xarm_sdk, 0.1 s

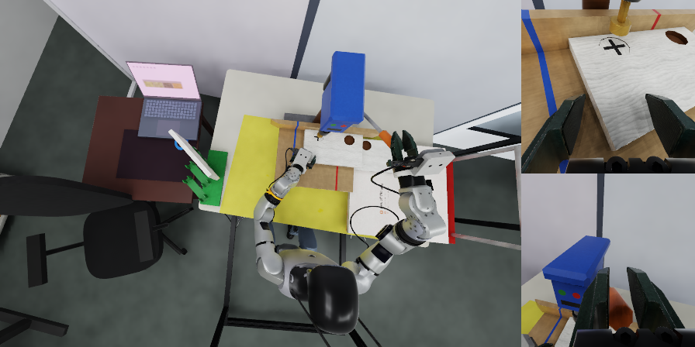R 430 -132 453, 98 20 -5, 21 -97 8, 17. L 446 16 121, 77 -44 -47, -40 -90 17, 61. Camera 234 196 884, 13 2 -99, 12 -99 0
right.set_servo_cartesian([429.7, -132.3, 452.8, 121.5, -84.3, 70.4])
right.set_gripper_position(184)
left.set_servo_cartesian([446.3, 16.0, 120.8, 159.7, -59.8, -6.4])
left.set_gripper_position(647)

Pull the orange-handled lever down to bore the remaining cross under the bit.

right.set_servo_cartesian([429.7, -132.3, 452.9, 122.8, -84.3, 69.1])
right.set_gripper_position(167)
left.set_servo_cartesian([444.2, 12.8, 119.8, 160.1, -60.0, -7.7])
left.set_gripper_position(638)
